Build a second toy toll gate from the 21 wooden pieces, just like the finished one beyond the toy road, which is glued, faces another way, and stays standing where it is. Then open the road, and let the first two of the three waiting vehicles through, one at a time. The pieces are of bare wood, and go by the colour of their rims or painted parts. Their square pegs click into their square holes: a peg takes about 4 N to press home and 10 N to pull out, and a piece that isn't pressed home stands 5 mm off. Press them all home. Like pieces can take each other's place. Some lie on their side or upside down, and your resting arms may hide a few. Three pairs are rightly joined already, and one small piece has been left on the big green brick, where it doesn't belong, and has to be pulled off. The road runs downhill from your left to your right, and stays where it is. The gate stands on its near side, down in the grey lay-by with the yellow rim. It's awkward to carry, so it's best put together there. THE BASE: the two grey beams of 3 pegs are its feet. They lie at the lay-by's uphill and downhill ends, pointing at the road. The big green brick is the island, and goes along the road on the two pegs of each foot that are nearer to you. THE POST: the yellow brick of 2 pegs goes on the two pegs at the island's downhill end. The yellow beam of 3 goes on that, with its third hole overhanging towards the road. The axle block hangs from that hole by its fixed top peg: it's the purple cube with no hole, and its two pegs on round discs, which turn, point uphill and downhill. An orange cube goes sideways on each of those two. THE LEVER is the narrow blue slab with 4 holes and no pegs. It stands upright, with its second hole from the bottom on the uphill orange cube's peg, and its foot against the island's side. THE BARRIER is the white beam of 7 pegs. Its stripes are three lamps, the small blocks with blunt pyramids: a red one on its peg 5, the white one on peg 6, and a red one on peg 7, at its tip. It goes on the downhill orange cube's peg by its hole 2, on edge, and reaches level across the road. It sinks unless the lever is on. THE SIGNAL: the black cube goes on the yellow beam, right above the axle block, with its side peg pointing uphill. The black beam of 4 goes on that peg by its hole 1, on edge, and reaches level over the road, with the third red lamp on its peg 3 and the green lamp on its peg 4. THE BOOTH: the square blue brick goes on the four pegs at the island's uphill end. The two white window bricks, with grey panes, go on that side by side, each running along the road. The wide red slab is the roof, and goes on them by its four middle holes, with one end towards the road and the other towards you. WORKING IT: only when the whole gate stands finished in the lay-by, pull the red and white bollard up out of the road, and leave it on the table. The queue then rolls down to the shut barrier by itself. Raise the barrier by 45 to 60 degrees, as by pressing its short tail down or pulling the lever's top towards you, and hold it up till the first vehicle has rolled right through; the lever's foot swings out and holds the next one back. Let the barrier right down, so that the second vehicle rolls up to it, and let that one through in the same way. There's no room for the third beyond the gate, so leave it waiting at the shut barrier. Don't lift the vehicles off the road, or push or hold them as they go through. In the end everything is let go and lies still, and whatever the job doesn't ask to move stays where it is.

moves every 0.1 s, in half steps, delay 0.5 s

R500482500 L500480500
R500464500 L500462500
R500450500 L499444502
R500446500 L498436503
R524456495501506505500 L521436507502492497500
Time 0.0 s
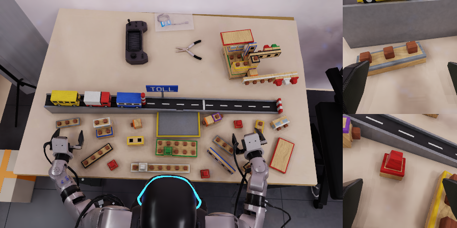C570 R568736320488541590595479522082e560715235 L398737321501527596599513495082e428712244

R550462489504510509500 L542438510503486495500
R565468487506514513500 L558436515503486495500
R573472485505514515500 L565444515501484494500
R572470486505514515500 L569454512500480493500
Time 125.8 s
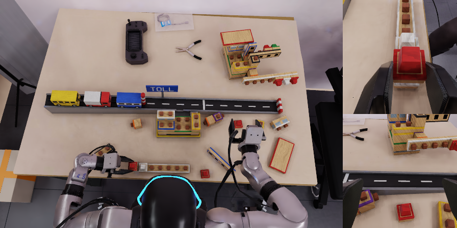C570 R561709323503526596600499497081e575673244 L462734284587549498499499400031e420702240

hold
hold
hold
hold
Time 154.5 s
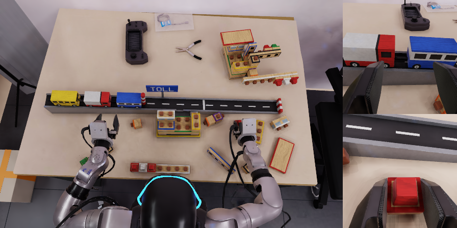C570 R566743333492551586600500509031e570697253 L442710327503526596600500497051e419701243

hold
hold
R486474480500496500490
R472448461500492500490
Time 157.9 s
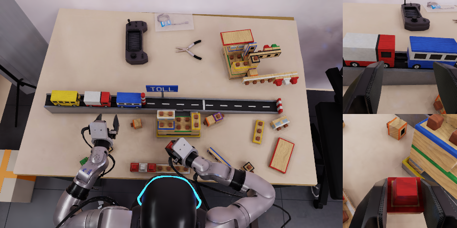C570 R491725302430549552560500580031e564699262 L442710327503526596600500497051e419701243

R455518497499484497490
R443522499500480500490
R422524499500476500490
R431534509501478498490
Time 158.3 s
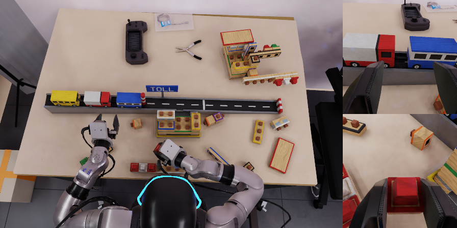C570 R480726300425549543550500587031e557702267 L442710327503526596600500497051e419701243

R442540513501482498490
R454540515503486499490
R464532511502488501490
R476518509502492501490
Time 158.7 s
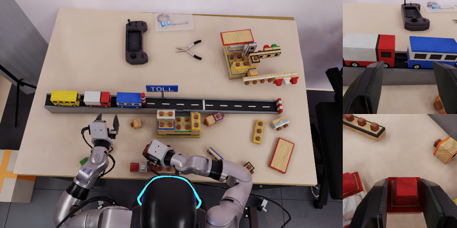C570 R469729299420550533538500592031e549704272 L442710327503526596600500497051e419701243

R482516508502494501490
R484514507
R485514505
R487510506503496502490
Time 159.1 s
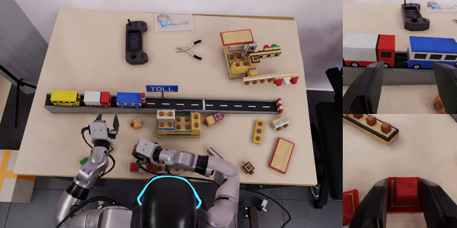C570 R460737300418551525529500596031e540705275 L442710327503526596600500497051e419701243

R486510504
R489510503
R489508503501496503490
R490508501
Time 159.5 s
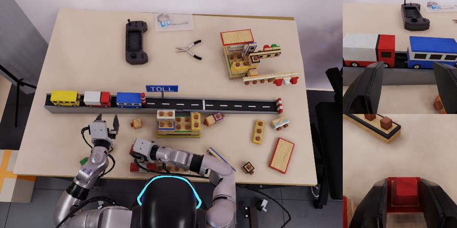C570 R458740302418552523527500596031e537706275 L442710327503526596600500497051e419701243

R491504499
R494500499
R495500497
R496500495
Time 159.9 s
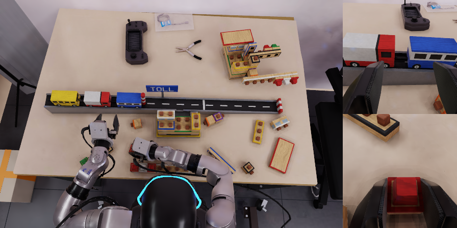C570 R457743303417552522525499597031e535707275 L442710327503526596600500497051e419701243

R496500495
R496500495
R498500496
R498500496
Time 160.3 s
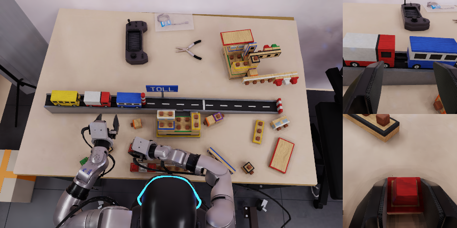C570 R456743303416551521524499597031e534707275 L442710327503526596600500497051e419701243

hold
R499500497500500500514
R498500499500500500513
R498500499500500500511
R499496502
R500496504
R501496503
R501496503
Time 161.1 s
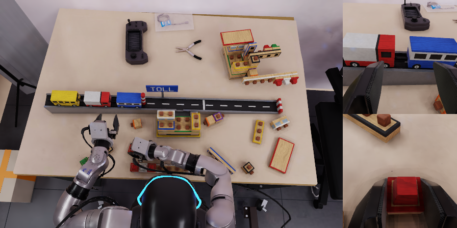C570 R456744302417552521524499597042e534707275 L442710327503526596600500497051e419701243

hold
hold
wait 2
R521478500500504500500 L504506493494512506500
R539454500502508501500 L509510489490522513500
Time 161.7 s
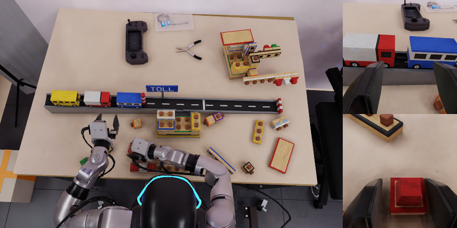C570 R455743302416551520523499597043e534707275 L442710327503526596600500497051e419700243

R537452496501506503500 L507510488490522513500
R535450490500508504500 L506510490491520511500
R547450499501514503500 L506510490491522511500
R559446502501518503500 L506512490490524513500
R561450503501520505500 L506510490490524513500
R564454505503524506500 L504510489491524516500
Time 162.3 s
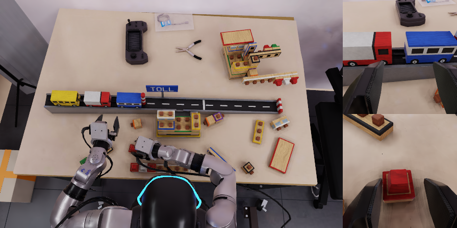C570 R461738303417551525527498596043e540705275 L443711325511530595599505487051e418698242

R565458507503526506500 L504512489491524516500
R569462512504528505500 L504512489491524516500
R571466513504528505500 L504512489489524515500
R568470514504528505500e543496458 L504510489490522513500
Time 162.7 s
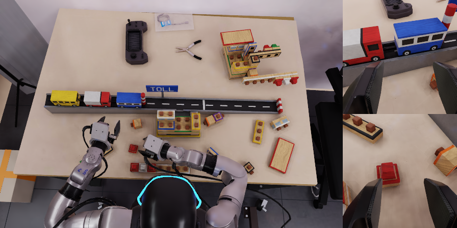C570 R471730304420549534538497593043e549702273 L445713323522537590596510472051e416693241

R569472516505528507500e540496454 L504510489490522513500
R572474518506528506500 L503512488489524515500
R574474519508528507500 L502512489491524516500
R571472517508528507500 L503514488489524515500
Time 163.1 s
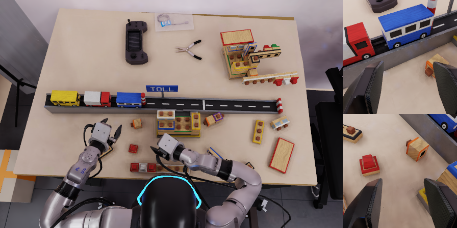C570 R485724306426547549553495585043e559700267 L447716321533545583589516457051e415689241

R574472519506530506500 L506512490490524513500
R571474517506530506500 L504512489490522513500
R572476518505530507500 L504514489490522513500
R576476520506530506500 L504514489489524515500
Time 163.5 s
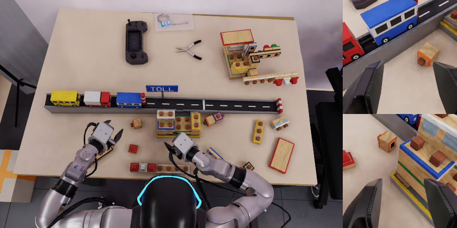C570 R498720309435543562567495574043e566698259 L448717318541553574579520442051e415685243

R576474520508530507500 L503514490489524515500
R576474520506530506500 L501516487489524515500
R579474520506530506500 L499518486488524516500
R578474521507530504500 L501516487489522515500
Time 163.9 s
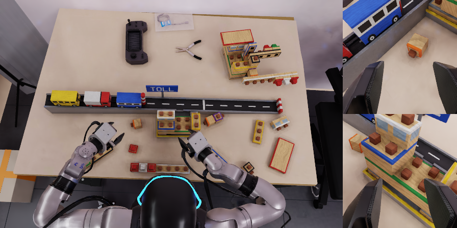C570 R511716312446540574579495560043e572693252 L450719316547560564568522430051e415682245

R582480522507532504500 L501514487489522515500
R586482524509534505500 L500518484488522516500
R585486521507532504500e504490477 L498516487488522516500
R585488521507532504500 L498518487488522516500
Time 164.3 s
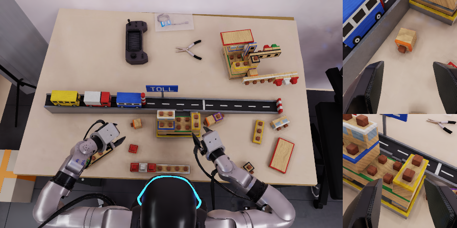C570 R524713314459536584589496546043e575688245 L452721314552567553554522419051e415681248

R588488523508532502500 L499520486487524515500
R584488523508532502500 L499520486487522515500
R586494519506532501500 L499518486487520515500
R581498516506530501500 L499516486489520515500
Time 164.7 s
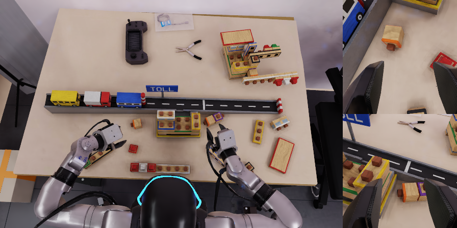C570 R537711317474533591596497529043e576684241 L453723312553574541538522410051e416681251

R574500515504526500500 L500514488490518513500
R562500513503522502500 L498512492492514509500
R543502506500514500500 L502514489490520513500
R524502502500508500500 L503516486486528517500
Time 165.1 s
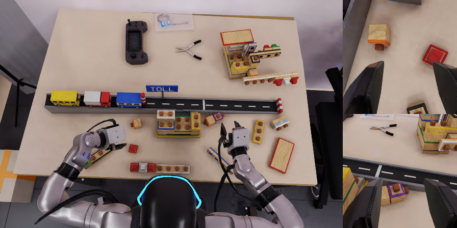C570 R550709320489528595599499511043e576684238 L455725309552581528522519404051e417682254

R513502501 L504516484486532520500
R512500500 L500518484487528518500
R512500500 L500518484488522516500
R512500500 L503514488489522515500
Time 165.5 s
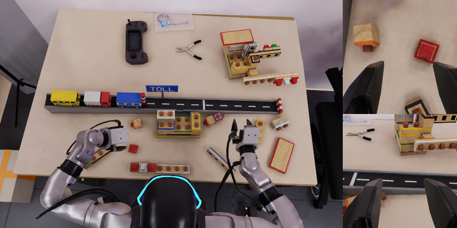C570 R560709323500526597600501499043e576684238 L455727307548586518510515402051e418683257

R509500501 L502512489490522513500
R504500500 L502512489490522513500
L500508493492514509500
L499504497497508505500
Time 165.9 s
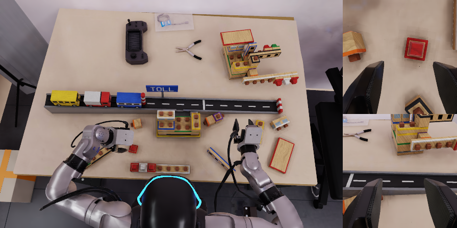C570 R560709322501526596600501498043e576684238 L457729304542591503490508401051e420685262

Le500490504
Le501488503
hold
hold
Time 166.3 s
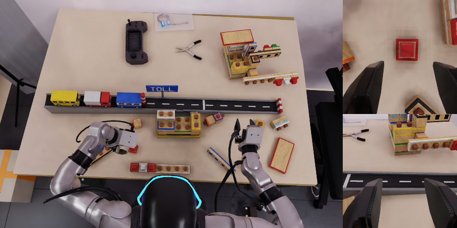C570 R561709323502526596600501497043e576684238 L458731302535594493477501403051e421686264

hold
hold
hold
hold
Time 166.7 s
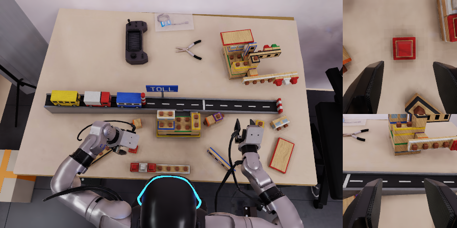C570 R561709323502526596600501497043e576684238 L457732302533594492475500403051e422685265

hold
L504518500500496500500
L508536502500494500500
L509544501499492502500
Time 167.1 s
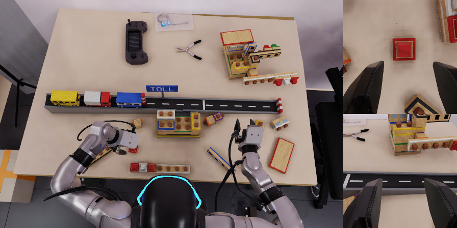C570 R561709323502526596600501497043e576684238 L457732302533594492475500403051e422685265

L504538500499494502500
L503532499
L504528498
L504524498
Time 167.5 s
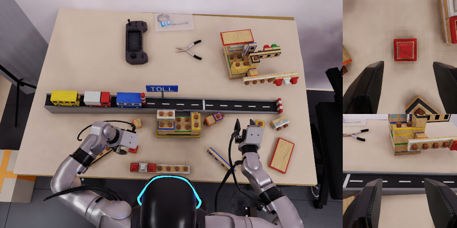C570 R561709323502526596600501497043e576684238 L458734302535594492477501403051e422686265

L504522498
L502518497
L502518497
L504520498
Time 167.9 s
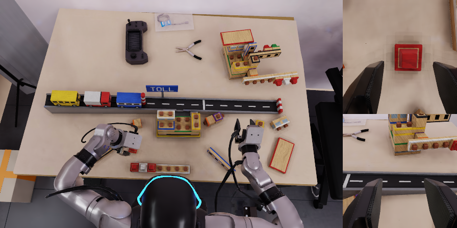C570 R561709323502526596600501497043e576684238 L459739303535594493480500402051e423689266

L504518498
L502512497
L500506496
L500504496499500502460
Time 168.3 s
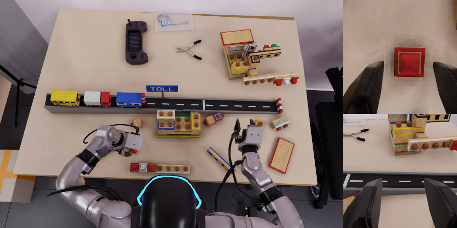C570 R561709323502526596600500497043e576684238 L460742302534594493480500402051e423690266

L500504496499500502460
L500504496499502502462
L502504497500502500470
L502504497500502500470
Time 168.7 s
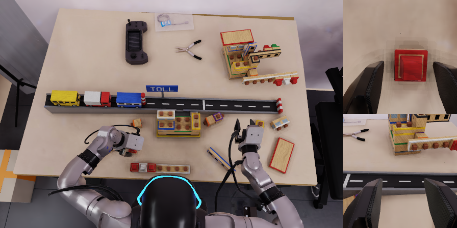C570 R561709323502526596600500497043e576684238 L460743303534594494480501402051e424691266

L502504497498500499470
L501504498
L501504498
L502504497
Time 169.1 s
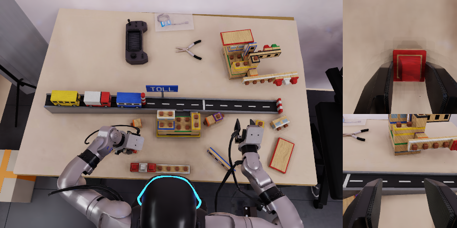C570 R561709323502526596600500497043e576684238 L460744302534594494480501402031e424691266

L502504497
L501504498
L501504498
L501504498
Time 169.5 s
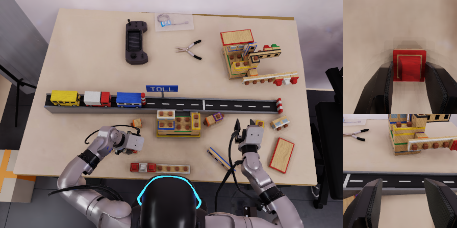C570 R561709323502526596600500497043e576684238 L460744302534594494479501402031e423691266

L502504497
L487474495500492500490
L473444494500482500490
L458442490501472498490
L451456488500464496490
L446474485500460496490
L448478491503458495490
L447480492502458497490
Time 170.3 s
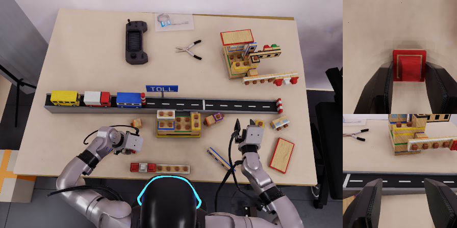C570 R561709323502526596600500497043e576684238 L457740302532595496484501401031e422689264

L446480494502458497490
L444480493503458495490
L441482494503458495490
L464484502505470496490
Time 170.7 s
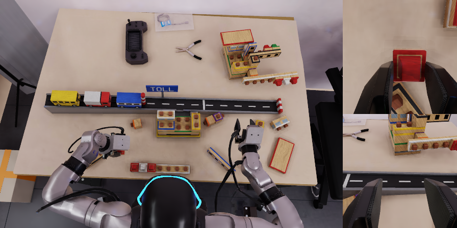C570 R561709323502526596600500497043e576684238 L446736298533595502508499400031e418681257

L469486505505474496490
L467488502504474498490
L458490497503472499490
L471494497501480498490
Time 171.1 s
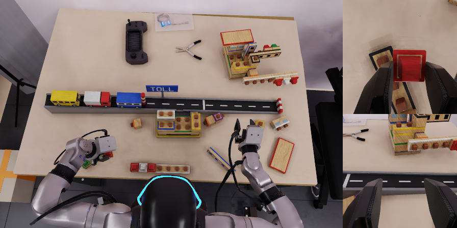C570 R561709323502526596600500497043e576684238 L435734295531595509532498405031e416673251

L475498499501484498490
L475502499500486500490
L474504497501484503490
L474502497501486503490
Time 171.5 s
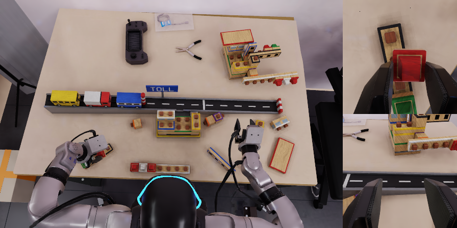C570 R561709323502526596600500497043e576684238 L430732295530594515546499411031e417667249

L476502498499486502490
L476504498500486500490
L476504498502486501490
L483502497499492502490
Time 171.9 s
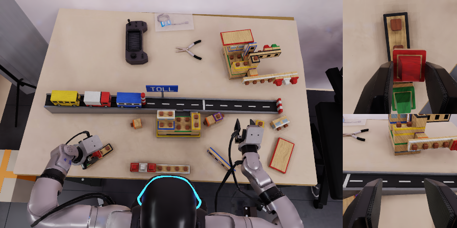C570 R561709323502526596600500497043e576684238 L427733294530594517552499415031e418665248

L487498502
L490498501
L491496504
L491494504
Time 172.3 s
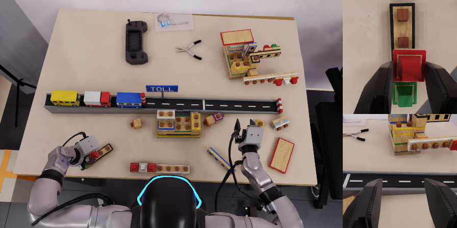C570 R561709323502526596600500497043e576684238 L425734293529594519557499418031e418665248

L492496502
L496496502
L497498501
hold
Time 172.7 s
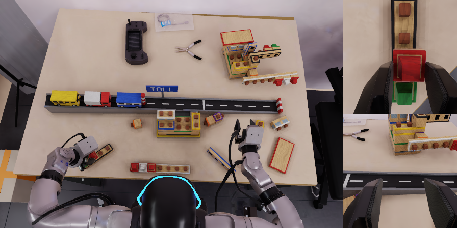C570 R561709323502526596600500497043e576684238 L424734293529594519559498419031e418665248

hold
hold
hold
L499506497501498498490
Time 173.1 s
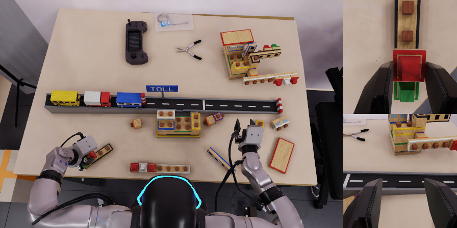C570 R561709323502526596600500497043e576684238 L423734293528594519559499419031e418664248

L500512496
L500512496
L502512497
L504514498
L500510496
L493508492
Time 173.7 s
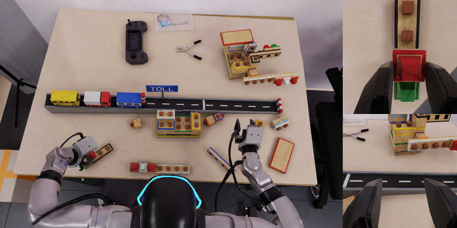C570 R561709323502526596600500497043e576684238 L423734293528594520559499419031e418664248

L493504492
L498502496
hold
hold
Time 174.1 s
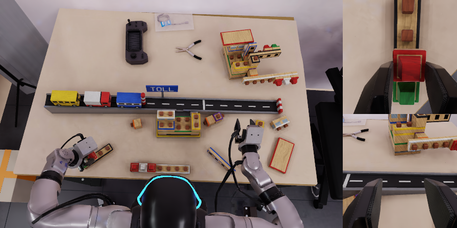C570 R561709323502526596600500497043e576684238 L423736293529594520560499420031e418665248

hold
L498508499
L498512499
L498514499
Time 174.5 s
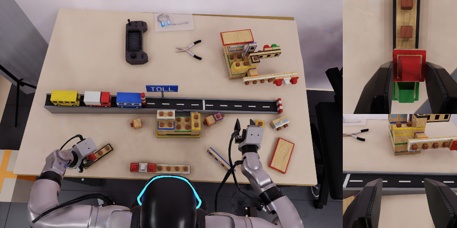C570 R561709323502526596600500497043e576684238 L423736292528594520559500419031e418665248

L498512499
L498514499
L500514500
L499508502
L499504502
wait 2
